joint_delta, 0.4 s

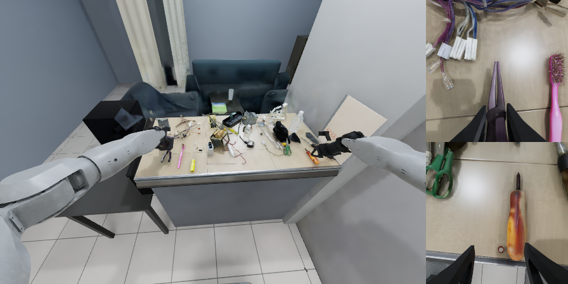R joints -59 -67 77 68 -79 -45 10, 677 -559 78, 42 11 -90, 12 -99 -7, 51. L joints 69 41 -91 -60 105 42 -21, 793 305 42, 42 -5 -91, -6 -100 3, 21. Torso joints -57. Base. Head -3 45. Camera 162 56 704, 71 -3 -70, -4 -100 0

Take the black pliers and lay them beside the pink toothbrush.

R473507559483494517495501 L500497499502498500497480 B500500500
